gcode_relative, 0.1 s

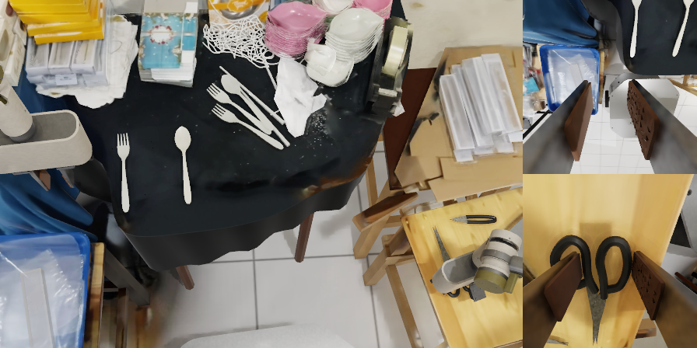R 323 -437 -179, 0 0 -100, -22 97 0, 48. L 490 290 218, 0 1 -100, 0 -100 -1, 31. Camera 59 17 1119, 40 -5 -91, -13 -99 0

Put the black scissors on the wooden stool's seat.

T1 G91 G1 X0.0 Y0.0 Z0.0 A0.0 B0.0 C0.0 S64.4
T2 G91 G1 X0.0 Y0.0 Z0.0 A0.0 B0.0 C0.0 S30.1
